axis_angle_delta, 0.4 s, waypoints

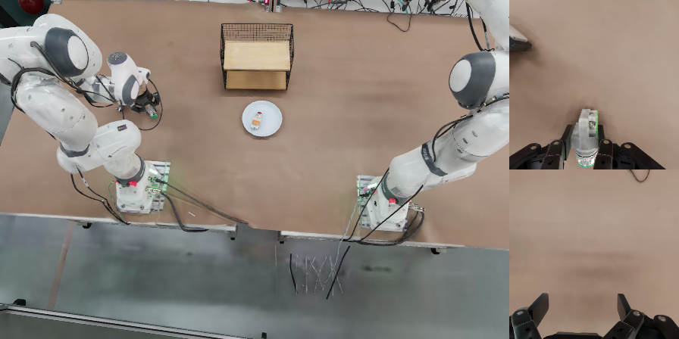R 574 -510 410, -5 -4 -100, 6 -100 4, 83. L 316 533 26, -3 1 -100, 56 -83 -3, 30. Camera -315 13 1209, 30 2 -95, 6 -100 0

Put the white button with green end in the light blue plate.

left position: 0.1 -3.7 4.6; rotation: -0.08 0.07 -0.99 7.8; gripper: 0.0
